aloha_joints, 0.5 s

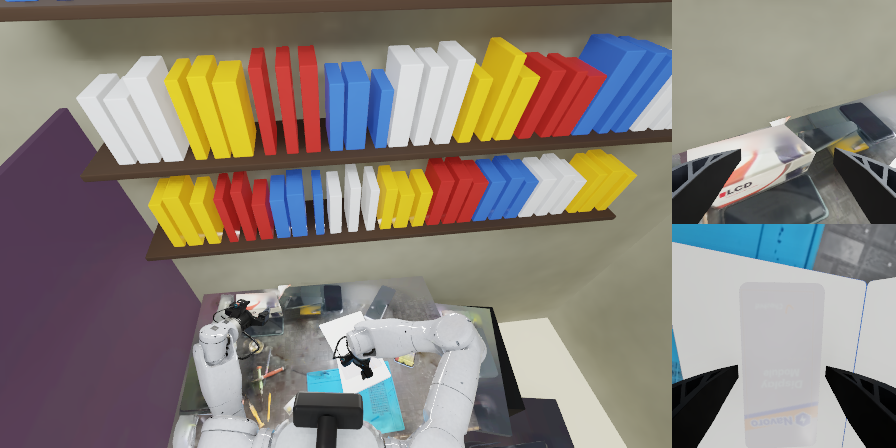R joints -1 -62 -41 -101 30 37 37, 335 -98 23, 0 1 -100, 91 41 0, 74. L joints 91 -84 -117 -117 27 53 -63, 469 301 196, 79 -24 -57, -26 -96 3, 90. Camera -51 -19 1253, 67 3 -74, 5 -100 0
[1.590, -1.464, -2.038, -2.051, 0.466, 0.928, -1.096, 1.00, -0.012, -1.077, -0.716, -1.756, 0.522, 0.648, 0.640, 0.83]

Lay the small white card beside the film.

[1.590, -1.464, -2.038, -2.051, 0.466, 0.928, -1.096, 1.00, 0.072, -1.080, -0.712, -1.834, 0.509, 0.645, 0.698, 0.84]
